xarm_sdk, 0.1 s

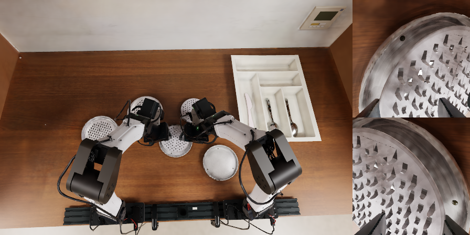R 282 -19 37, -3 50 -87, -2 -87 -50, 41. L 289 66 40, 2 -45 -89, 4 -89 45, 43. Camera 35 45 931, 36 -3 -93, -3 -100 2
right.set_servo_cartesian([281.6, -18.6, 36.7, -150.3, 2.3, -0.2])
right.set_gripper_position(375)
left.set_servo_cartesian([289.0, 65.8, 39.8, 153.0, 0.2, 2.5])
left.set_gripper_position(388)

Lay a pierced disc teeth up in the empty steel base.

right.set_servo_cartesian([280.4, -25.8, 35.9, -149.4, 1.6, 0.6])
left.set_servo_cartesian([279.8, 54.8, 40.6, 149.5, 0.9, 1.8])
left.set_gripper_position(384)
